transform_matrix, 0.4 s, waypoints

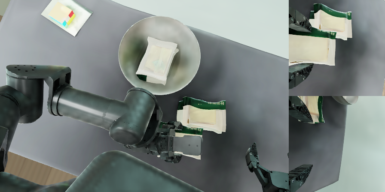R 259 -345 183, 79 12 -60, 16 -99 1, 105. L 174 -89 104, 14 -45 -88, -96 -28 -1, 77. Camera 155 31 947, 15 5 -99, 34 -94 0
right matrix: 0.594 0.160 0.788 0.259 0.108 -0.987 0.119 -0.345 0.797 0.015 -0.604 0.183; gripper: 0.105
left matrix: 0.241 -0.960 0.141 0.174 -0.847 -0.279 -0.452 -0.089 0.474 -0.010 -0.881 0.104; gripper: 0.077

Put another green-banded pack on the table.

right matrix: 0.594 0.161 0.788 0.259 0.109 -0.987 0.119 -0.345 0.797 0.015 -0.604 0.183
left matrix: 0.239 -0.962 0.131 0.161 -0.849 -0.273 -0.453 -0.095 0.471 -0.003 -0.882 0.062; gripper: 0.075
